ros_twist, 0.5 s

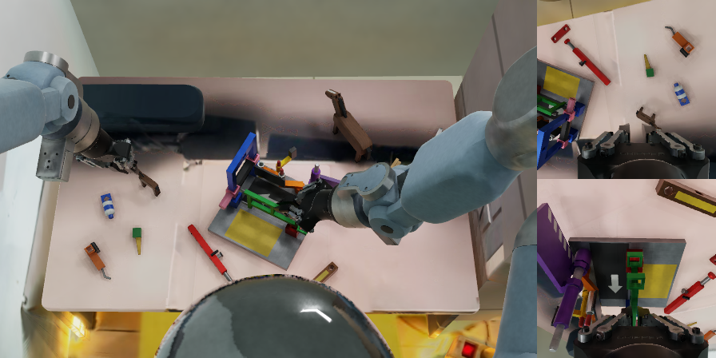R 485 -66 91, 37 53 -76, -83 56 0, 8. L 548 184 166, 9 -25 -96, 27 94 -22, 18. Camera 5 8 1215, 43 -5 -90, -11 -99 0

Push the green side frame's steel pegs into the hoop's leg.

right_twist: {linear: {x: 0.002, y: 0.006, z: -0.004}, angular: {x: 0.00, y: 0.02, z: -0.02}}
right_gripper: {position: 0.000}
left_twist: {linear: {x: -0.001, y: -0.001, z: 0.000}, angular: {x: 0.00, y: 0.00, z: 0.00}}
left_gripper: {position: 0.019}
